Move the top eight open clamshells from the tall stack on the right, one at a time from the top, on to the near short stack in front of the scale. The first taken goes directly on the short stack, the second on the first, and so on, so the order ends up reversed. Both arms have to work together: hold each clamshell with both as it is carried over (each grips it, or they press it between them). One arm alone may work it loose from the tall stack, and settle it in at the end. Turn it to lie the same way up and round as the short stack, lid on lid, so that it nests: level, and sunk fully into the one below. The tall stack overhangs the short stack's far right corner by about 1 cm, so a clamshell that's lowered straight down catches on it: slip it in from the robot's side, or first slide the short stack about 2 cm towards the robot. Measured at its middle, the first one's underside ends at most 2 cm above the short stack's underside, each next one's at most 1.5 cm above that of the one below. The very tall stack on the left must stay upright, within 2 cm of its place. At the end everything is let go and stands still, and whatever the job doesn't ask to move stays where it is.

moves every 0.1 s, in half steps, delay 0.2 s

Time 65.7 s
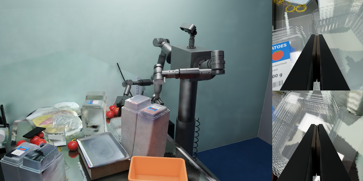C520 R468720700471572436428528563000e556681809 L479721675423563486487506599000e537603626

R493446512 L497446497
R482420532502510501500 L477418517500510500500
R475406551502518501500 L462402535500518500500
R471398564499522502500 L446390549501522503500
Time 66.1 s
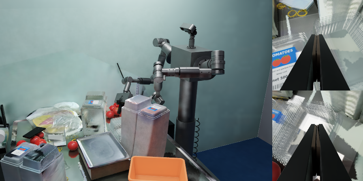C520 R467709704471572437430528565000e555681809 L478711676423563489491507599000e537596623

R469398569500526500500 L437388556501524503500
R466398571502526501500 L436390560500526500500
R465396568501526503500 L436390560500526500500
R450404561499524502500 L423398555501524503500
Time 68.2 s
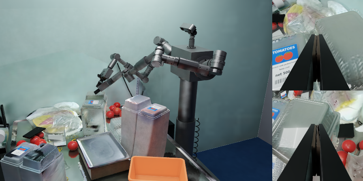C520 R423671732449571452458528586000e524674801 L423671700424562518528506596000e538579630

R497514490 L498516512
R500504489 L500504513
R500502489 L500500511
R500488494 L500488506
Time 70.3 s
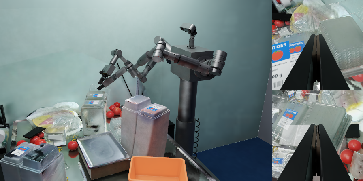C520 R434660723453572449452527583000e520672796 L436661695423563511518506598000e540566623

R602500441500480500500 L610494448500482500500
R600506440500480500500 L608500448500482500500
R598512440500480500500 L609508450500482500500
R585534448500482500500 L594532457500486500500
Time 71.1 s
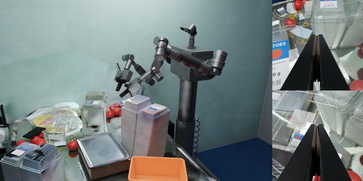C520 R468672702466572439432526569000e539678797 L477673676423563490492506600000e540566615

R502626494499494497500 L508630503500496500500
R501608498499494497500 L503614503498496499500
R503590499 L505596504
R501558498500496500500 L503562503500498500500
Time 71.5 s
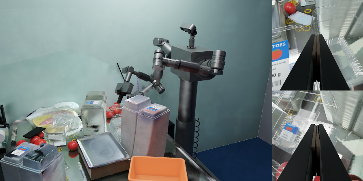C520 R468697701470572438428526565000e550681804 L479698675423562486487507599000e537583621

R503536499 L503538503
R501514498 L501516503
R501504496 L501506503
hold
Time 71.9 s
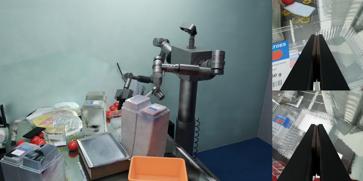C520 R468706701471573438427526564000e553681807 L479707675423562485486506599000e536592625

hold
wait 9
R501508498 L499508504
R501516498 L497518503
R499532496 L497536501
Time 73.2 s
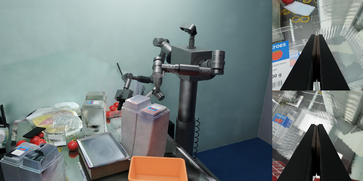C520 R468707701471572437427526563000e553681807 L479707675423562485486507599000e536594625

R499546496 L497548501
R501546496 L499548502
R503540499 L501542503
R503528499 L501530503
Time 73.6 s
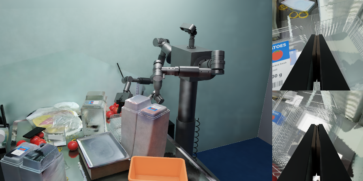C520 R467716700471573437427526563000e555681808 L478717675423562485486507599000e537600627

R503518497 L501520503
R502508501 L503508499
R501502504 L504502495
R497498508 L503500492
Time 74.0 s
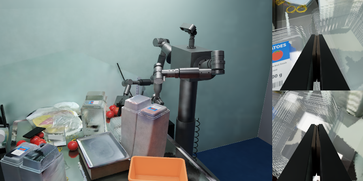C520 R468719700471572437427526563000e556681808 L478720675423562485486506599000e537603627

R496498511 L503498491
R496480511 L505478491
R497460509 L503460491
R496462505 L498460493
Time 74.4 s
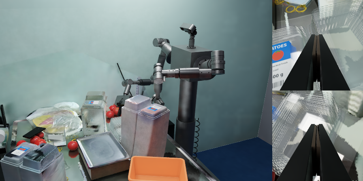C520 R468716701472572436427527562000e555681809 L480717674423562487488506599000e537601625

R497470503 L498468493
R497484503 L499484496
R497494501 L498494499
hold
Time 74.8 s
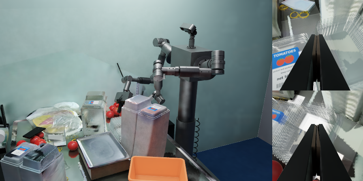C520 R468711702472572436427527562000e554681809 L479712674423562487488506599000e536597623

hold
R506492502501500498540 L507492498500500500540
R511484506500500500540 L513484498500500500540
R522464510500500500540 L526464499500500500540
R533450514500500500540 L537448498500500500540
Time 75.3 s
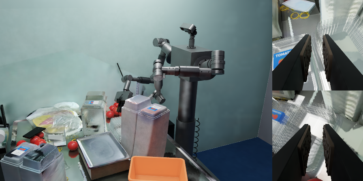C520 R469709702472572436427527562037e555681809 L481711674423562487488506599037e536595622

R535444515500500500528 L539442497500500500528
R536446517500500500508 L539442497500500500507
R526460511 L529456498
R514476507 L517472500
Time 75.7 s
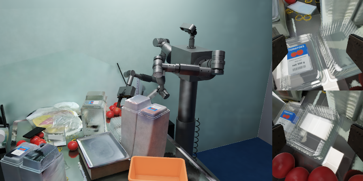C520 R476698705473572436427527562077e557681810 L489699673423563487488506599078e536589620

R508490503 L509488499
R502496501
hold
hold
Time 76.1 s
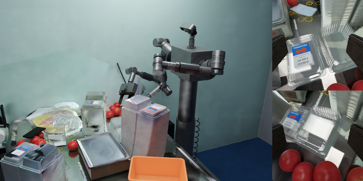C520 R478695706472572436427527562077e558681811 L492696673423563487488506599078e536586619

hold
hold
hold
hold
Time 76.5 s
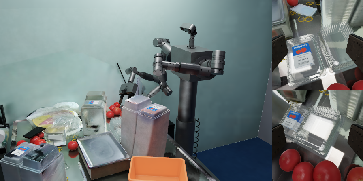C520 R478695706472572436427527562077e558681811 L492696673423562487488506599078e536586619

hold
hold
hold
hold
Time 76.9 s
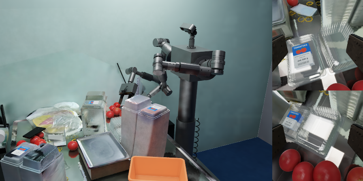C520 R478695706472572436427527562077e558681811 L492696673423562487488506599078e536586619

hold
hold
hold
hold
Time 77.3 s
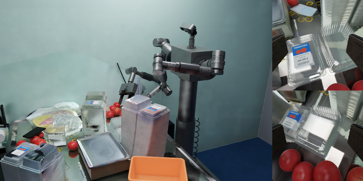C520 R478695706472572436427527562077e558681811 L492696673423562487488506599078e536586619

done
